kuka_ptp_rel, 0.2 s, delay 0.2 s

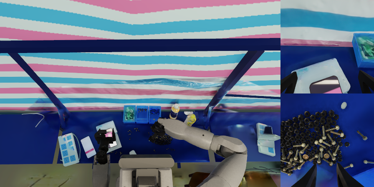R joints -50 -45 85 105 32 -9 75, 446 -112 43, 0 0 -100, 59 81 0, 29. L joints -32 3 4 -126 5 27 1, 439 252 142, 92 0 -39, 1 -100 2, 89. Camera 63 20 1421, 46 0 -89, -1 -100 0

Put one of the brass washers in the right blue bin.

R: PTP_REL {A1 0.05, A2 -0.03, A3 0.01, A4 -0.08, A5 0.01, A6 0.10, A7 -0.10}
R: GRIP(30.1)
